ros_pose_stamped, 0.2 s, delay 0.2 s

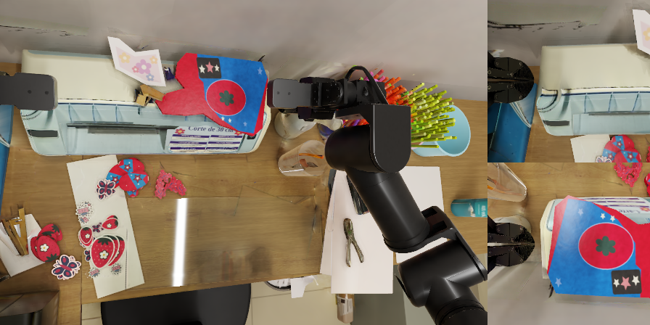R 542 -143 157, 24 7 -97, 97 1 24, 0. L 541 404 148, 32 -7 -95, -95 1 -32, 0. Camera 316 197 842, 12 -33 -94, -4 -94 32
right_pose: {position: {x: 0.5423, y: -0.1431, z: 0.1571}, orientation: {x: 0.694, y: 0.709, z: 0.110, w: 0.059}}
right_gripper: {position: 0.0000}
left_pose: {position: {x: 0.5410, y: 0.4041, z: 0.1482}, orientation: {x: -0.692, y: 0.703, z: -0.137, w: 0.089}}
left_gripper: {position: 0.0000}

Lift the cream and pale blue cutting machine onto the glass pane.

right_pose: {position: {x: 0.5448, y: -0.1421, z: 0.1309}, orientation: {x: 0.694, y: 0.709, z: 0.108, w: 0.061}}
right_gripper: {position: 0.0003}
left_pose: {position: {x: 0.5447, y: 0.4004, z: 0.1257}, orientation: {x: -0.691, y: 0.705, z: -0.136, w: 0.086}}
